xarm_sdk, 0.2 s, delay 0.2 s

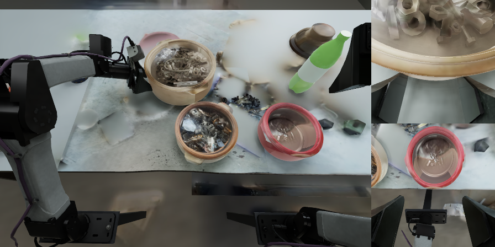R 279 -352 298, 45 2 -89, -1 -100 -2, 87. L 515 158 46, 29 -85 -45, -94 -34 4, 72. Camera 55 0 564, 45 1 -89, 1 -100 0
right.set_servo_cartesian([278.9, -351.9, 298.5, -178.7, -26.8, -0.9])
right.set_gripper_position(850)
left.set_servo_cartesian([514.8, 157.5, 46.0, 174.8, -63.3, -65.3])
left.set_gripper_position(707)

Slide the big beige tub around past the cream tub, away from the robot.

right.set_servo_cartesian([278.8, -351.8, 298.5, -178.7, -26.8, -0.9])
left.set_servo_cartesian([507.9, 129.0, 56.5, 175.7, -67.3, -72.4])
left.set_gripper_position(705)
